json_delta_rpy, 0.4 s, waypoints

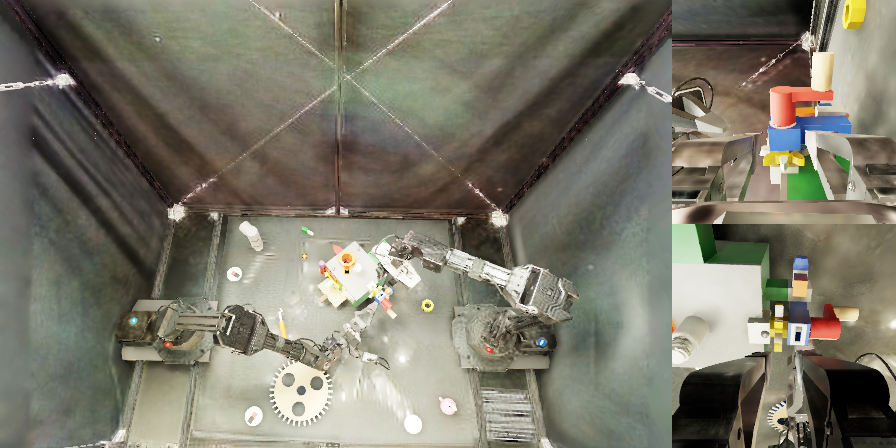R 124 -140 169, -17 19 -97, -73 -68 -1, 17. L 68 -117 99, 71 -71 2, 2 -1 -100, 34. Camera -223 0 1250, 44 0 -90, 2 -100 1

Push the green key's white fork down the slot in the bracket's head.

{"right": {"position": {"x": 0.6, "y": 0.1, "z": 1.2}, "rotation": {"roll": 0.0, "pitch": -0.1, "yaw": -0.1}}, "left": {"position": {"x": -18.4, "y": -1.0, "z": 0.4}, "rotation": {"roll": 0.0, "pitch": 0.0, "yaw": -1.6}}}
